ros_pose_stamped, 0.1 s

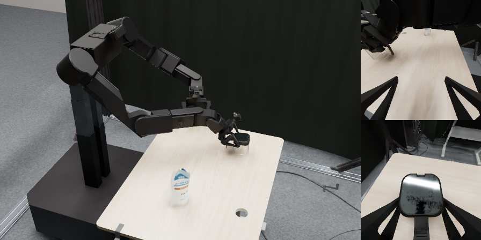R 648 44 67, 75 15 -65, 19 -98 0, 75. L 412 147 84, 29 -89 -35, -95 -31 0, 98. Camera 910 -1466 1214, -28 78 -56, 94 34 0
right_pose: {position: {x: 0.6477, y: 0.0437, z: 0.0673}, orientation: {x: -0.903, y: -0.089, z: -0.419, w: 0.041}}
right_gripper: {position: 0.0746}
left_pose: {position: {x: 0.4116, y: 0.1466, z: 0.0843}, orientation: {x: 0.663, y: -0.483, z: 0.463, w: 0.336}}
left_gripper: {position: 0.0985}

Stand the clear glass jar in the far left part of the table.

right_pose: {position: {x: 0.6478, y: 0.0435, z: 0.0673}, orientation: {x: -0.903, y: -0.088, z: -0.419, w: 0.041}}
right_gripper: {position: 0.0665}
left_pose: {position: {x: 0.4116, y: 0.1468, z: 0.0843}, orientation: {x: 0.663, y: -0.482, z: 0.463, w: 0.336}}
left_gripper: {position: 0.0998}
